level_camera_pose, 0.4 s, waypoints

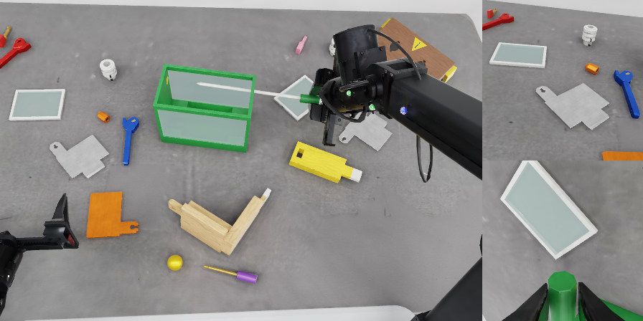R 167 604 449, -22 84 50, -11 49 -87, 17. L -297 586 222, 2 30 95, 99 -11 2, 113. Camera 704, 5 89 46, 100 -5 0
R542651362478584550489549413017 L426646305502530595599489502113

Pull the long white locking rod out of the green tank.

R582654355484588546473540413000
